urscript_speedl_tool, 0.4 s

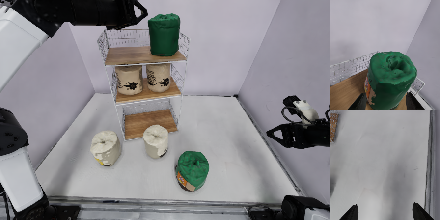R 389 340 285, -14 72 68, 98 1 20, 66. L -82 45 498, 63 10 77, 76 -28 -58, 50. Camera 590, 1 66 76, 100 -2 0

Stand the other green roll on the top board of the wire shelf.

speedl(in_tool([0.000, 0.000, 0.000, 0.00, 0.00, 0.00]), a=5) # right
rq_move(76) # right
speedl(in_tool([-0.067, 0.058, -0.091, -0.06, -0.22, 0.11]), a=5) # left
rq_move(119) # left
